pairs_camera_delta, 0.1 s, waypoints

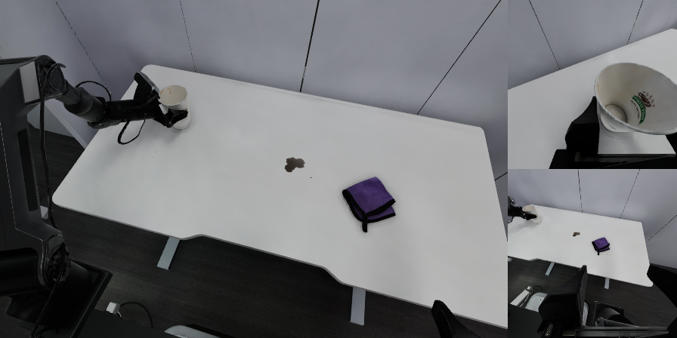R 267 162 302, 6 -35 93, 100 3 -6, 100. L -235 -191 824, 67 -24 70, 65 65 -40, 76. Camera 685, 0 -51 -86

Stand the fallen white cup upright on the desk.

R: position x=+0 y=+0 z=+0 | L: position x=+1 y=+0 z=-1 rotation rx=+0.3 ry=+0.0 rz=+0.4 grip=+24
